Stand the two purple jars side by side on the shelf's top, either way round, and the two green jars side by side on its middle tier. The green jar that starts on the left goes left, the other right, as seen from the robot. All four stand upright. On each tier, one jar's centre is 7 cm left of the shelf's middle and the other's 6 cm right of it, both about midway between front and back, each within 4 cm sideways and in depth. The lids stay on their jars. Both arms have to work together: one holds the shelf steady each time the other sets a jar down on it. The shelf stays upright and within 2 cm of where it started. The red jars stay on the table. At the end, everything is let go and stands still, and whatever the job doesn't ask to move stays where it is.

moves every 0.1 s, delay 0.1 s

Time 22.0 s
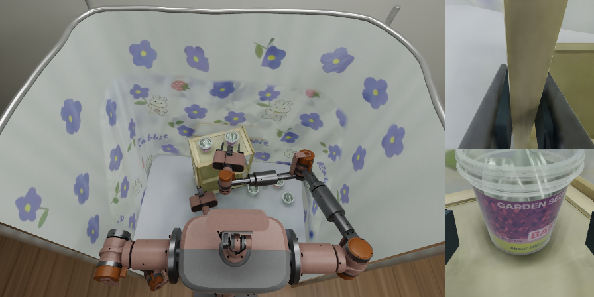C559 R514775420510534593599501489072e587744371 L470855399474547584596501529010e423817287

R518493458499495500500
R525499458499494500500
R529515465500495500500
R527528472500496500500e522522498
R527546480500497499506e524531495
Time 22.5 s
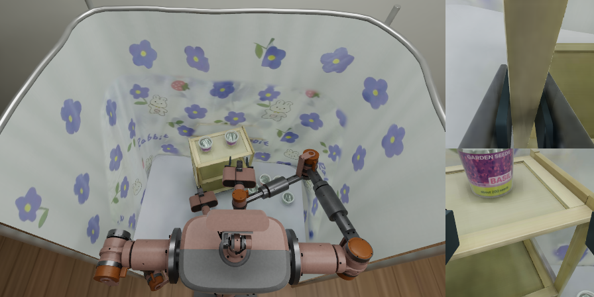C559 R526778401502535594600501497072e595747371 L470855399474547584596501529010e423817287

R526558485500498500506
R524566490
R522567494499499499500
R521568497
R521568498
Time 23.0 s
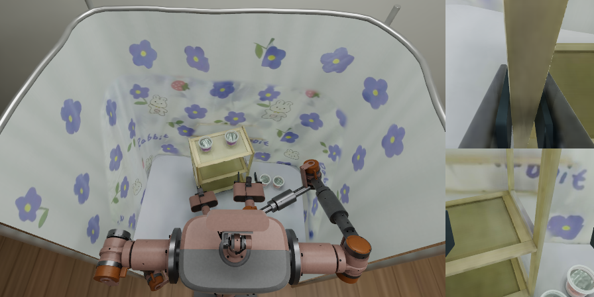C559 R537809397500535594600502499078e605764366 L470855399474547584596501529010e423817287

R520569499
R519569499
R519569500
R519568500
R518564500
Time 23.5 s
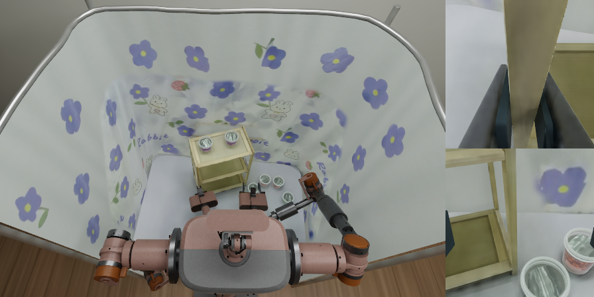C559 R546844397501535594600502499078e611778358 L470855399474547584596501529010e423817287

R517560500
R513544500
R509531499
R504515499e501511490
R501505499e502506494
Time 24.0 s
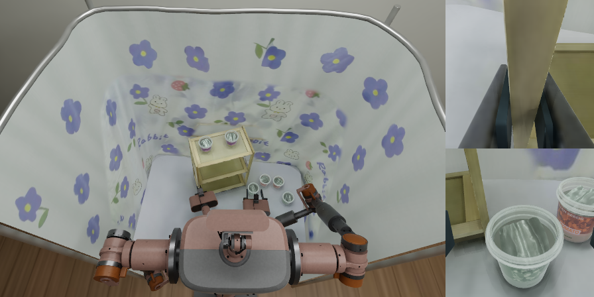C559 R552864397501535594600500499078e612787350 L470855399474547584596501529010e423817287

hold
hold
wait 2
R501511502
R501523502
R502531505
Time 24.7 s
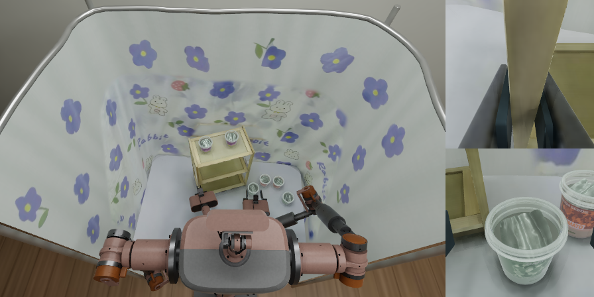C559 R552868398501535594600501498078e611790347 L470855399474547584596501529010e423817287

R501535507
R501529512
R500522516
R500513517e495507491
R500506516e499505493
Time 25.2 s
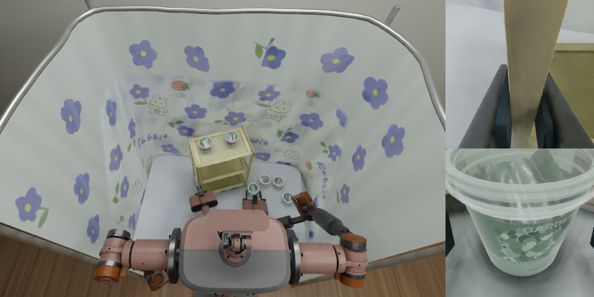C559 R552881404501535594600501499078e607794343 L470855399474547584596501529010e423817287

R501503512
R502501510
R501500505501500500473
R500500502501500500473
R500501500500500500489
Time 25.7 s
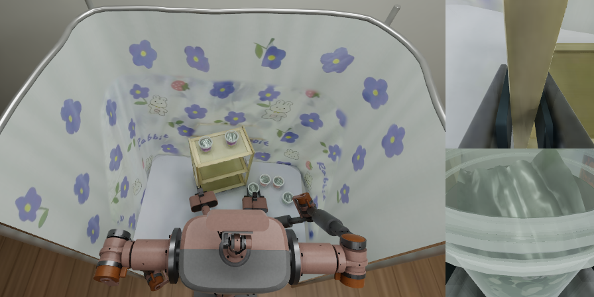C559 R553882408501534594600501499056e607795342 L470855399474547584596501529010e423817287

R500500500500500500494
R500500500500500500495
R500500500500500500495
R500487500500500500505
R500474500
R500464501
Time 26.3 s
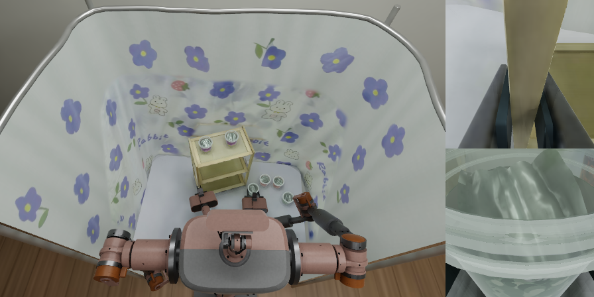C559 R552878407501535594600501499056e608793343 L470855399474547584596501529010e423817287

R500459502
R500475501e513492508
R500492501e506500500
hold
hold
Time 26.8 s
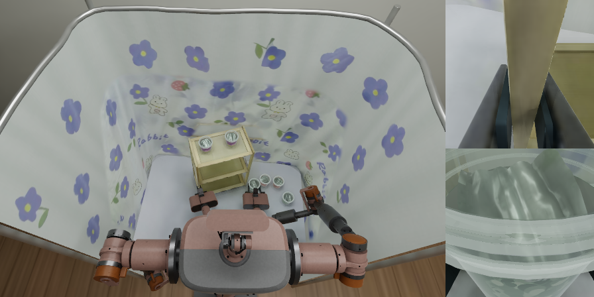C559 R552867408501534594600501499056e614788348 L470855399474547584596501529010e423817287

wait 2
R495489494500499500500
R489479489500497500500
R481465482500494500500
R475454479500492500500
R470449480500491501500
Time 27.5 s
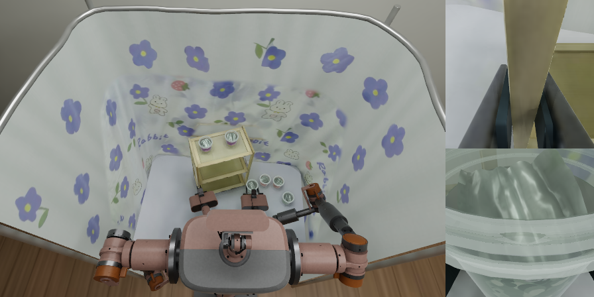C559 R545854401494535594600500507056e615784352 L470855399474547584596501529010e423817287

R468446483500491501500
R464446488500491501500
R460447492500490501500
R457451500500490501500
R454454506500490501500
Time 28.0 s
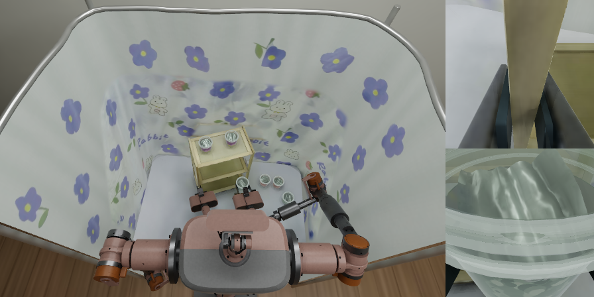C559 R527829395478535591597500523056e611773361 L470855399474547584596501529010e423817287

R450465517501490501500
R447473524501490501500
R448486532500492500500
R447494537500492501500
R451503538500493501500e480499499
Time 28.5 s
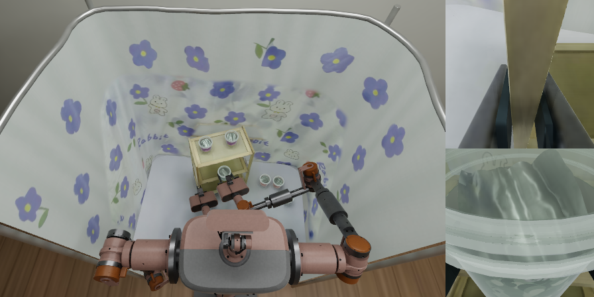C559 R500818408462535586592501540056e602764366 L470855399474547584596501529010e423817287

R455508537501494500500e478505495
R466513530500496500500
R475515521500497500500
R485515513
R492515508e496518489
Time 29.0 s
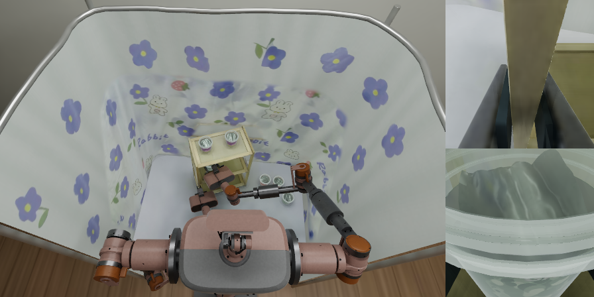C559 R483824422456534583588500547056e593766364 L470855399474547584596501529010e423817287

R496512504e501519489
R498509502
R500505501
hold
hold
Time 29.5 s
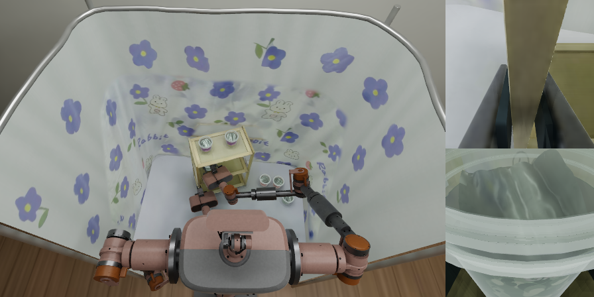C559 R483827423456534583588500547056e592770362 L470855399474547584596501529010e423817287

hold
R500500500500500500517
R500500500500500500517
R500500500500500500506
hold
